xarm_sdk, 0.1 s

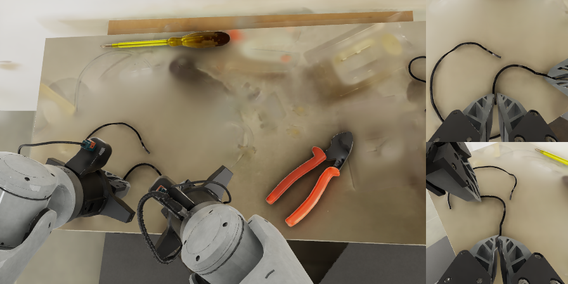R 273 35 13, 39 51 -77, 79 -62 -1, 3. L 290 126 13, 26 -16 -95, -50 -87 1, 2. Camera 153 -197 867, 23 21 -95, 6 -98 -20
right.set_servo_cartesian([273.4, 35.4, 12.9, -179.3, -39.7, 51.6])
right.set_gripper_position(28)
left.set_servo_cartesian([290.3, 126.5, 12.7, 179.4, -17.8, -29.6])
left.set_gripper_position(23)

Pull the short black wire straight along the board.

right.set_servo_cartesian([282.9, 36.9, 13.0, -180.1, -39.9, 62.4])
right.set_gripper_position(0)
left.set_servo_cartesian([293.3, 135.4, 15.8, 179.8, -18.0, -42.5])
left.set_gripper_position(0)
